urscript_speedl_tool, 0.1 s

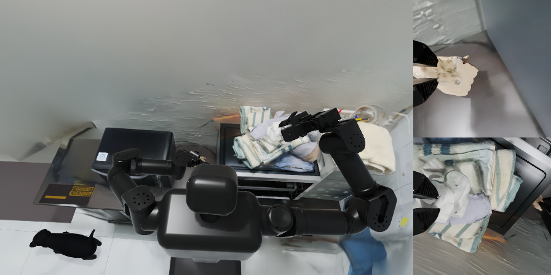R 351 805 549, -24 87 43, -43 -50 75, 11. L -40 1248 608, 15 90 41, -46 42 -78, 15. Camera 1421, 2 85 52, 100 -2 0

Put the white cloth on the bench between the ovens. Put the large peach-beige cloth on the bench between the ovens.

speedl(in_tool([0.000, 0.000, 0.000, 0.00, 0.00, 0.00]), a=5) # right
rq_move(255) # right
speedl(in_tool([0.008, 0.120, 0.066, 0.00, 0.00, 0.00]), a=5) # left
rq_move(255) # left
